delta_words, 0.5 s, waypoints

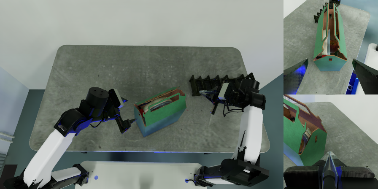R 291 677 343, -73 50 47, 48 -13 87, 0. L -39 623 235, 69 65 33, 44 -1 -90, 87. Camera 959, 1 90 44, 100 -2 0

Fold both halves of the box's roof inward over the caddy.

R left 5 down 7 near 11 tipnear 5 tipleft 3 L right 39 down 9 away 19 tipnear 1 tipleft 4 open 1
